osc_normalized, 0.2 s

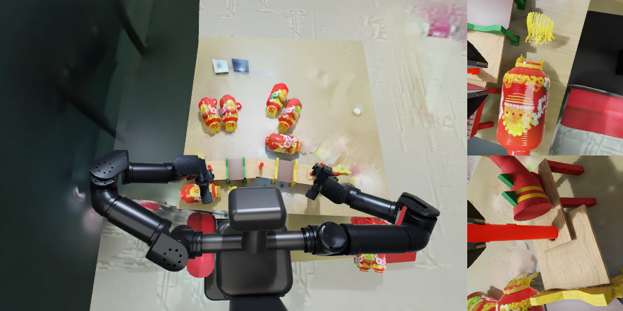R 337 -402 203, 53 -30 -80, 50 87 1, 19. L 270 186 240, 0 0 -100, -18 98 0, 25. Camera 32 51 1326, 32 0 -95, -3 -100 -1

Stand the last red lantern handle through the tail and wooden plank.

[-0.012, 0.011, -0.001, -0.014, -0.023, -0.001, 1.00, 0.000, 0.000, 0.000, 0.000, 0.000, 0.000, 0.52]
